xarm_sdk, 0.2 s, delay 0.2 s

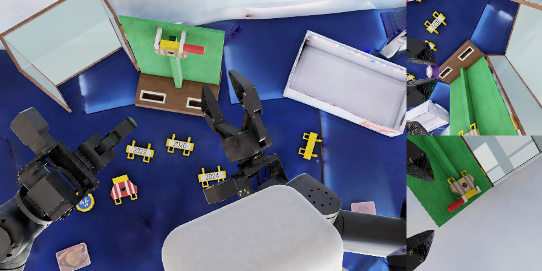R 416 -35 296, 94 27 19, 0 -57 82, 79. L 362 157 230, 52 -43 -73, 28 -72 63, 21. Camera 151 33 1132, 18 -3 -98, -15 -99 0
right.set_servo_cartesian([415.8, -34.8, 296.2, 77.0, -32.5, 112.9])
right.set_gripper_position(730)
left.set_servo_cartesian([362.4, 157.1, 229.6, 139.4, -14.9, 33.9])
left.set_gripper_position(196)

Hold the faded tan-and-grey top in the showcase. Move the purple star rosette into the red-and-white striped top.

right.set_servo_cartesian([399.6, -43.8, 316.5, 88.5, -4.1, 117.6])
right.set_gripper_position(735)
left.set_servo_cartesian([317.8, 185.1, 157.4, 145.2, 14.1, 54.0])
left.set_gripper_position(92)
